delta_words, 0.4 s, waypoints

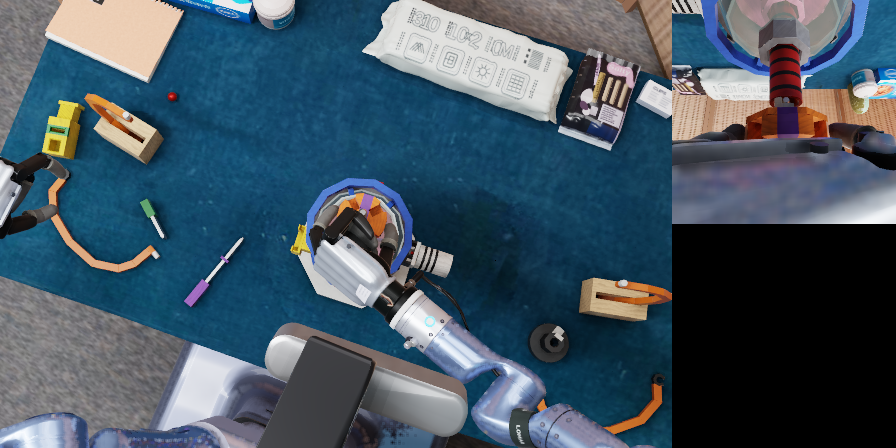R 36 1056 180, 20 71 68, -95 -2 30, 67, tips -23 65 137, -29 148 136, -29 84 76, -47 87 73, -63 88 64. L -389 1052 222, 72 69 8, 29 -41 86, 40, tips 33 78 135, 38 137 133, 36 85 76, 53 87 71, 71 91 66. Camera 1363, 0 99 17, 100 0 0

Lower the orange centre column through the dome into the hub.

R down 31 tipaway 0 close 45i500499500 L right 0 tipaway 0 open 6t500500500i500500500
